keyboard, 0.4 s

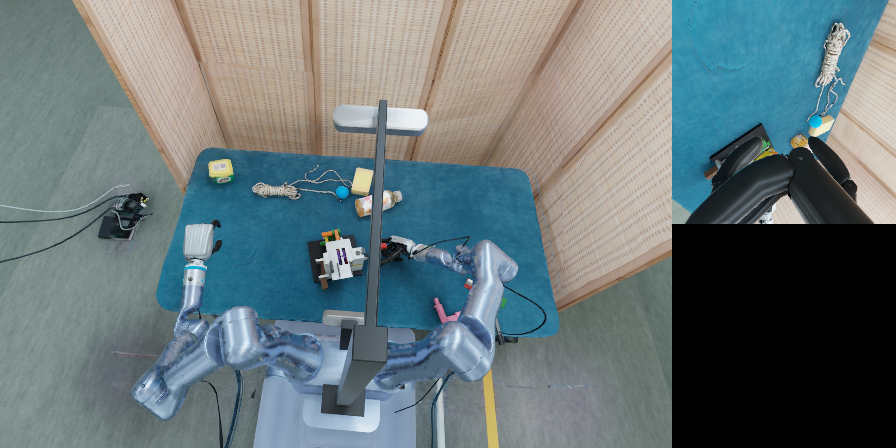R 167 1230 534, -99 -1 -17, -15 53 83, 82, tips -41 84 130, -52 150 137, -52 87 95, -55 85 65, -70 83 53. L -346 1078 538, 51 70 50, -1 -57 82, 39, tips 23 97 120, 45 125 139, 38 76 82, 48 74 63, 62 70 51. Camera 1297, 2 88 47, 100 -2 0

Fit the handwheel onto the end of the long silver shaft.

R> a5 s1 x44 L> z5
